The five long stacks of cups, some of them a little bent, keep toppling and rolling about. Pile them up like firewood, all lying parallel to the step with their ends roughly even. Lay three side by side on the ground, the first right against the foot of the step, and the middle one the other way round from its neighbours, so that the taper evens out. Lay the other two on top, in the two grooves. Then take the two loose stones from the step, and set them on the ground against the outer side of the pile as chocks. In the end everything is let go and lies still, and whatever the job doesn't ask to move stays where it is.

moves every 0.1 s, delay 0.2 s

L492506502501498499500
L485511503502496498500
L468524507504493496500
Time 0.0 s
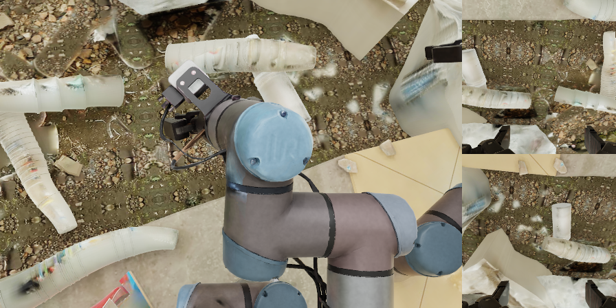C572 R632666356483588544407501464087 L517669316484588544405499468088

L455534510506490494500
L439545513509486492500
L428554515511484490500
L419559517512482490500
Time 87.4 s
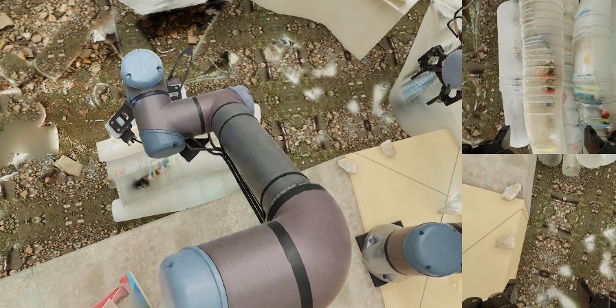C572 R663734359481598489453501588071 L485757338499600500525500403087

R509537445497495507500 L401471465
R509529457497496505500 L404473466
R508523467498497504500 L408474467
R505515478499498503500 L418477470
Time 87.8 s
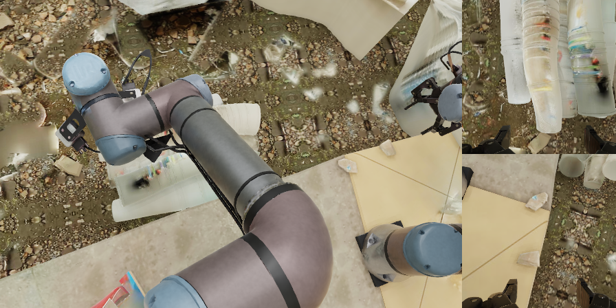C572 R665744344476596485448501586071 L462750330500600500525500403087

R503509486 L428479473
R502505493 L443483479
R501502496 L455487483
R501501498 L470491489
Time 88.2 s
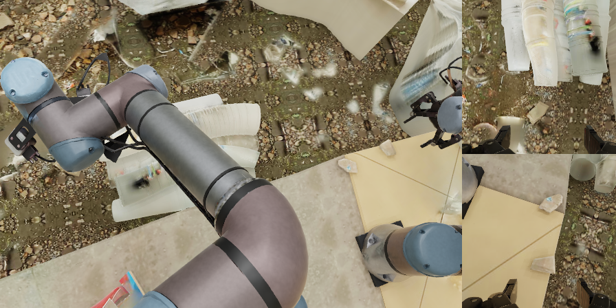C572 R666748339474595483447500585071 L441744323500600500525500403087

L482495493
L490497496
L495498498
L497499499
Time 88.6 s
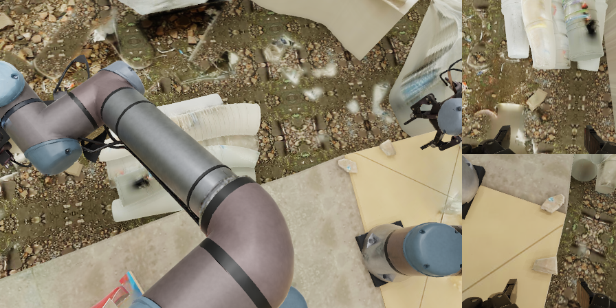C572 R666748338474595483447500585071 L436743321500600500525500403087

L498499499
hold
hold
hold
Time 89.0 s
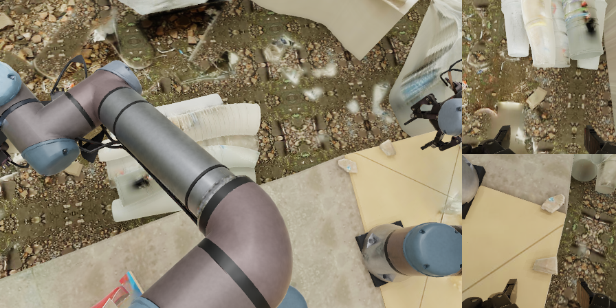C572 R666748338474595483447500585071 L436742321499600500525500403087

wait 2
R497509499
R495517498
R491531495
R487543493
R487546492
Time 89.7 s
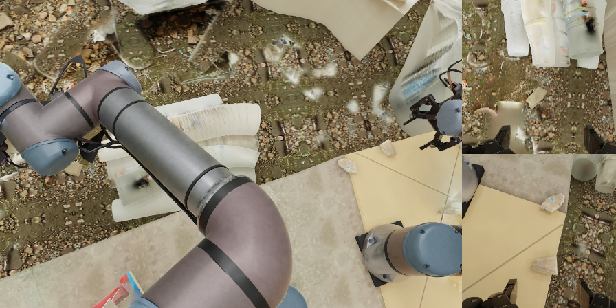C572 R665751338474595484447500585071 L435742321499600500525500403087

R487546492
R489540492
R490535493
R491529494
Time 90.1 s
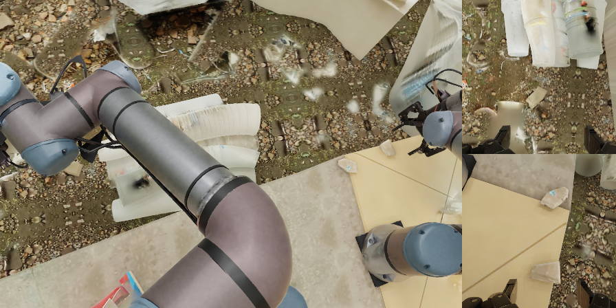C572 R662761337474595484447500585071 L435742321499600500525500403087

R493525495
R495518496
R497512497
R498507498
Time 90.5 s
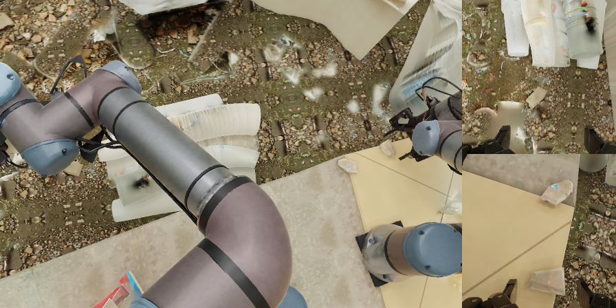C572 R660767335474595484447500585071 L435742321499600500525500403087

R499504498
R499502499
hold
hold
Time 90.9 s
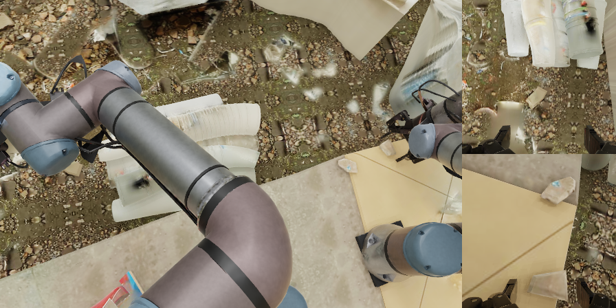C572 R660769335474595484447500585071 L435742321499600500525500403087

hold
hold
R500499500500500500460
R500499500500500500460
R500499501500500500460
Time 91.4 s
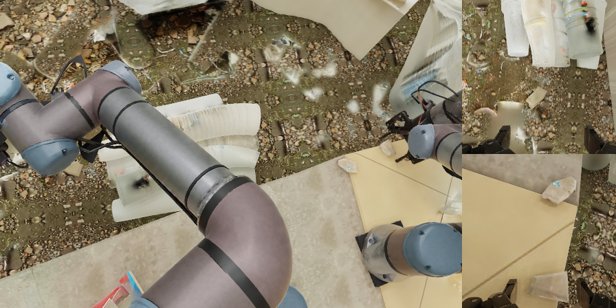C572 R660770335474595483447500585071 L435742321499600500525500403087

hold
R500499501500500500460
R500500501500500500460
R500500500500500500460
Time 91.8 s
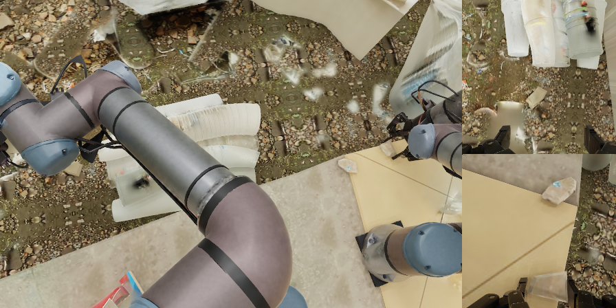C572 R660769335474595483447500585047 L435742321499600500525500403087

R500500500500500500460
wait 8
R500491500
R500481500
R496471502500498500490
R491464504
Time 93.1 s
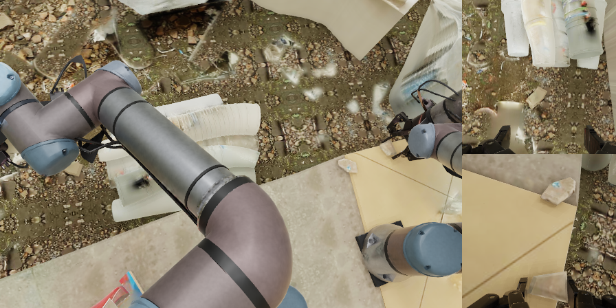C572 R660768335474595483447500585047 L435742321499600500525500403087

R479471508500494500490
R469479512500491500490
R451495519500487500490
R436507524500483500490
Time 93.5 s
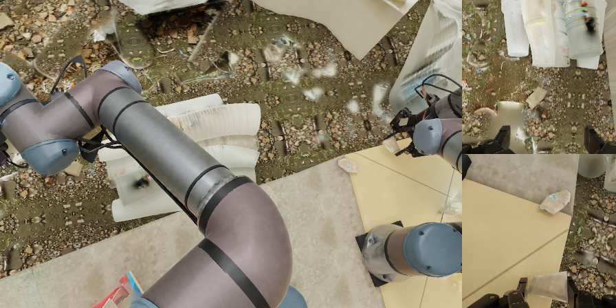C572 R656761336474595482443500582047 L435742321499600500525500403087

R421516530500479500490
R410521534500476500490
R403519536500474500490
R398515537500473500490
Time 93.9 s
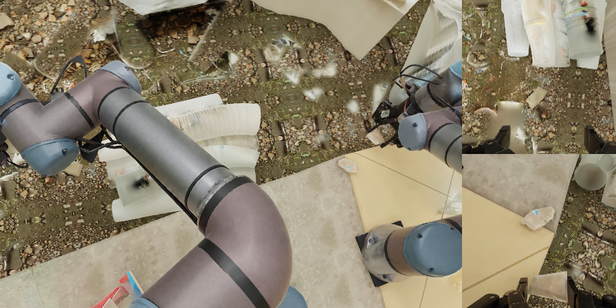C572 R642763342477595479433500574047 L435742321499600500525500403087

R395508538500473500490
R394501538500472500490
R394496539500472500490
R394493539500472500490
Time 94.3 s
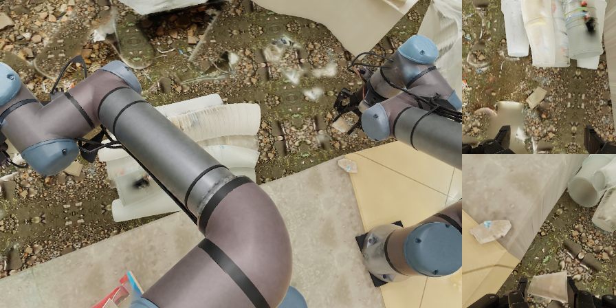C572 R617765351482595474418500557047 L435742321499600500525500403087

R394493539500472500490
R394494539500472500490
R394498539500472500490
R394501539500472500490
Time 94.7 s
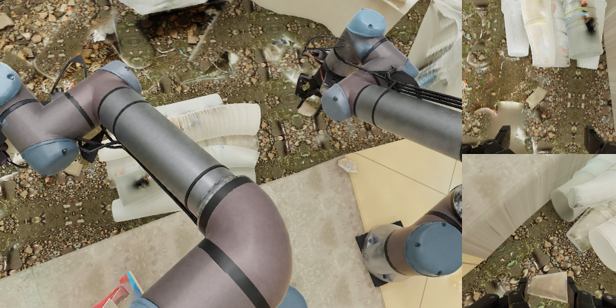C572 R592764361489595471407500537047 L435742321499600500525500403087

R396512538500472500490
R398522537500472500490
R402536536500473500490
R406548534500475499490
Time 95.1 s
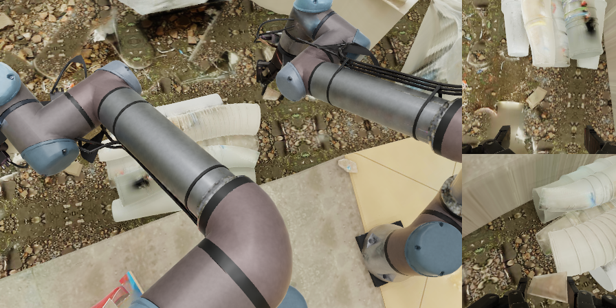C572 R567764371495595469401500514047 L435742321499600500525500403087

R412560532500476499490
R417568531500478499490
R423573529500479500490
R428575527500480500490
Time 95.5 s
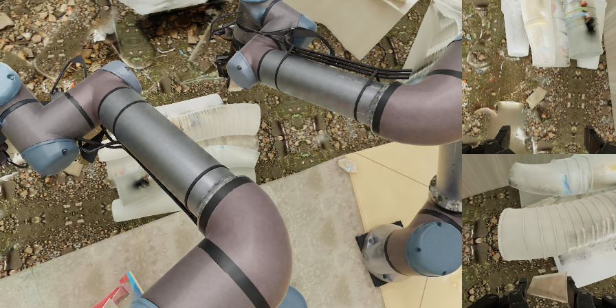C572 R542778380503595469400500491047 L435742321499600500525500403087

R437569523500483500490
R445562520500485500490
R457550516500488500490
R467540512500491500490
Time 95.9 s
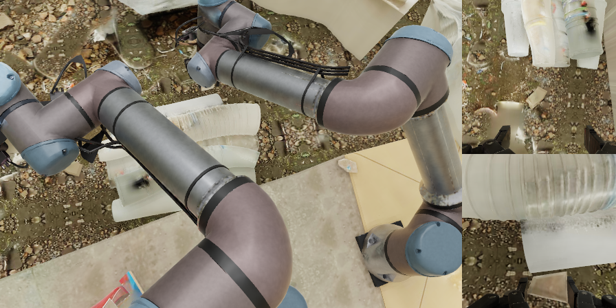C572 R528793386507595470402500478047 L435742321499600500525500403087

R478527508500494500490
R487517504500496500490
R493510502
R497506501
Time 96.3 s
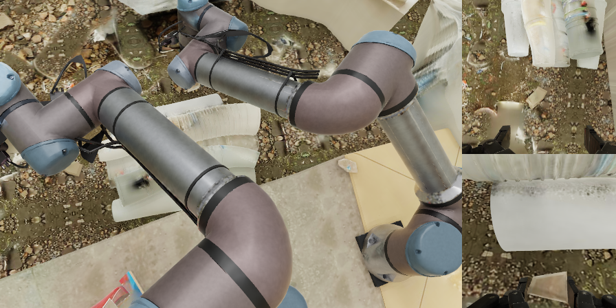C572 R520801388509595470404500471047 L435742321499600500525500403087

R499504500
R500503500
R500502500
hold
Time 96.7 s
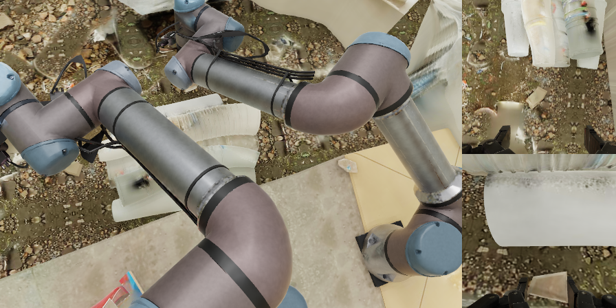C572 R520802389509595470405500470047 L435742321499600500525500403087

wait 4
R502506495
R504513489
R506520483
R507524478
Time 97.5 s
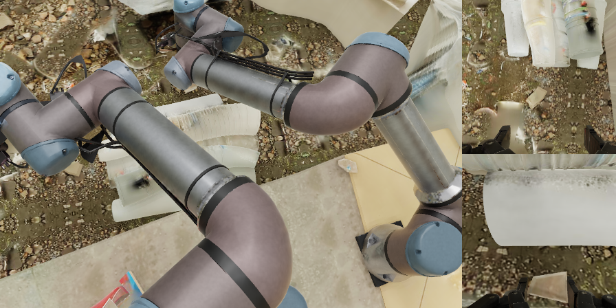C572 R520803388510595470405500470047 L435742321499600500525500403087

R507520477
R507515478
R506508481
R505504484
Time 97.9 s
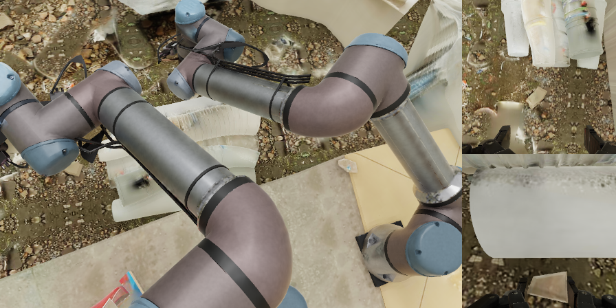C572 R522809383510595470405500470047 L435742321499600500525500403087

R504501487
R503500489
R501499493
R500498495
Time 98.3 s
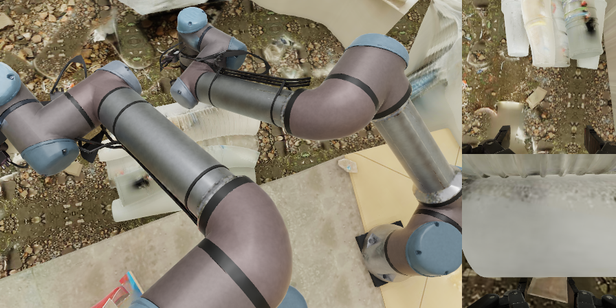C572 R523811379510595470405500470047 L435742321499600500525500403087

R500498497
R500498498
R499498499
hold
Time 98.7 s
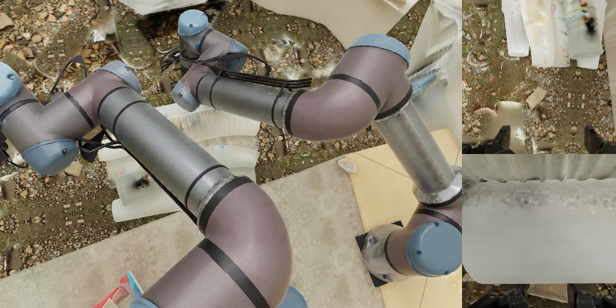C572 R523811378510595470405500470047 L435742321499600500525500403087

hold
hold
hold
hold
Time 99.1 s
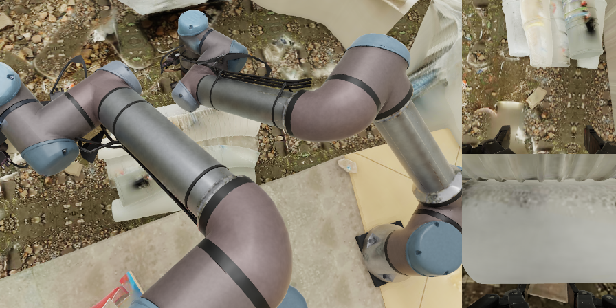C572 R523811378510595470405500470047 L435742321499600500525500403087

hold
hold
hold
R501500500500500500520
R501500501500500500520
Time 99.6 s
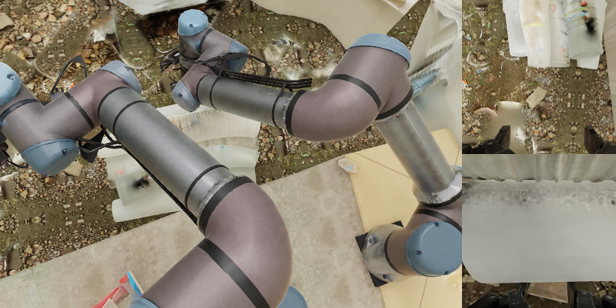C572 R523810378509595470405500470047 L435742321499600500525500403087

R500499501500500500520
R500499501500500500520
R500498501500500500514
R500497501
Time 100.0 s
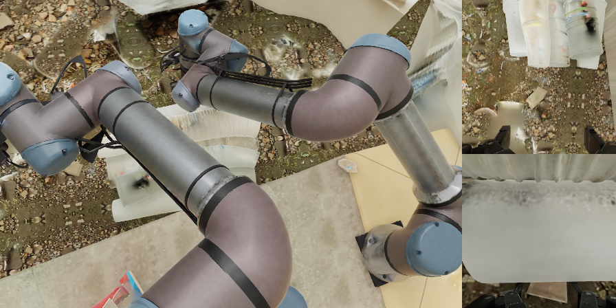C572 R523810378509595470405500470068 L435742321499600500525500403087

R499488505
R498478508
R497465512
R496454515
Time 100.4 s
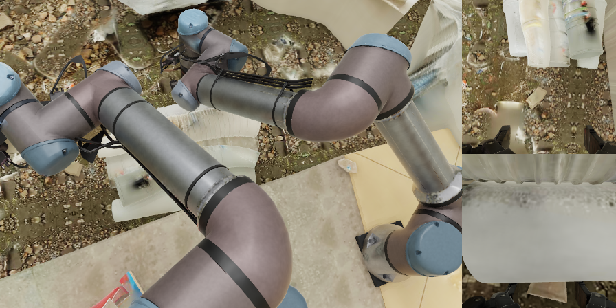C572 R523809378510595470405500470067 L435742321499600500525500403087

R496454515
R496458514
R497470510
R498481507
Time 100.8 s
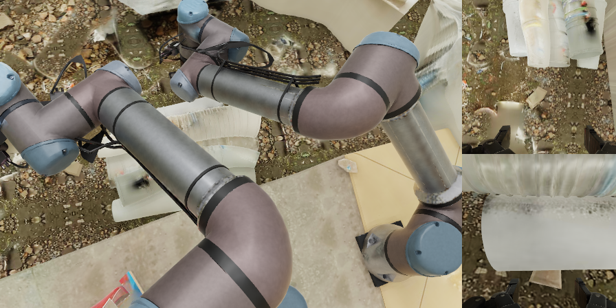C572 R522798382509595470405500470067 L435742321499600500525500403087

R499489504
R500494503
R500497502
hold
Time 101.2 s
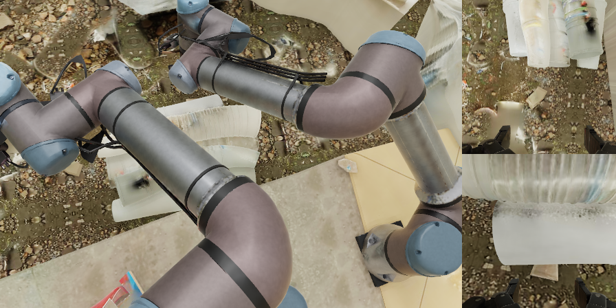C572 R522794383509595470405500470067 L435742321499600500525500403087

hold
R500502500
R500502499
R500502499
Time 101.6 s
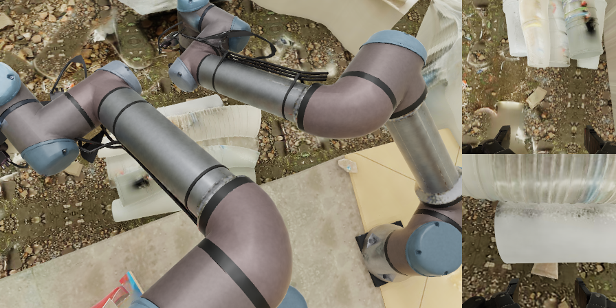C572 R521793383509595470405500470067 L435742321499600500525500403087

R500502499
R501502499
R501502499
R501502499
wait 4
R500492502
R500483503
R509470499500497499500
R518458495500495499500
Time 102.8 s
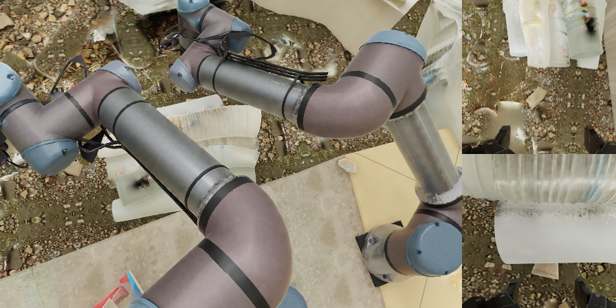C572 R522794383510595470405500470067 L435742321499600500525500403087

R535447484499490499500
R550441473498487498500
R563438464498483498500
R572437457497481498500
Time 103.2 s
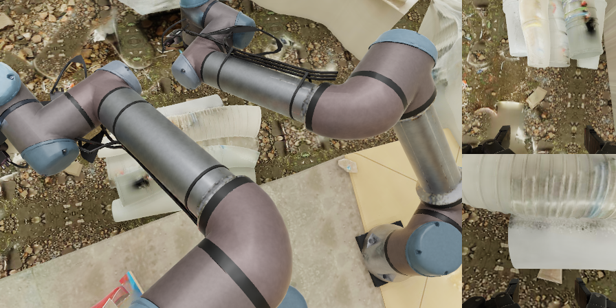C572 R527784381512595470406501465067 L435742321499600500525500403087

R580443452497479498500
R584449448497478498500
R589459445497477497500
R592467443497476497500
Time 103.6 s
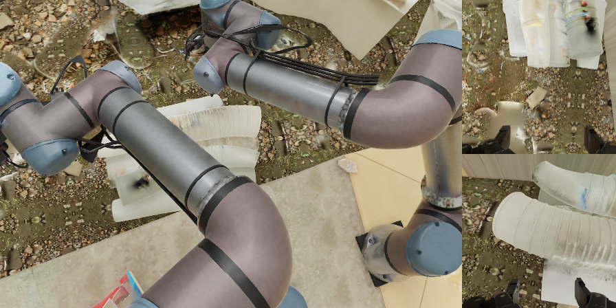C572 R545770370519594470413502451067 L435742321499600500525500403087

R594475442497475497500
R595480442497475497500
R595483442496475497500
R596485441496475497500
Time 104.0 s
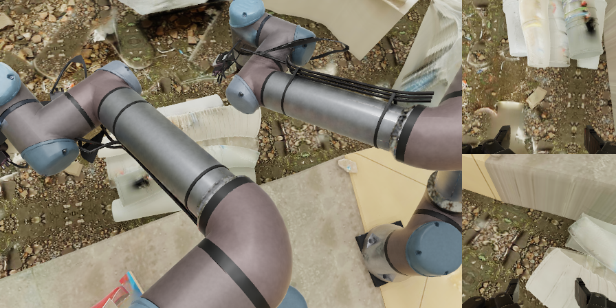C572 R567763357527592472425503434067 L435742321499600500525500403087

R596484441496475497500
R595482442496475497500
R592478444497475497500
R589475446497476497500
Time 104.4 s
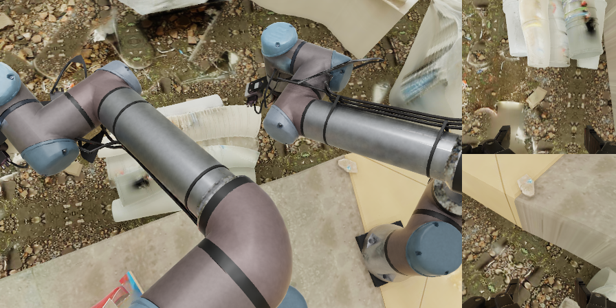C572 R590759342535590476440502420067 L435742321499600500525500403087

R579475452497479498500
R569476458498482498500
R555480467498486499500
R542484475499489499500
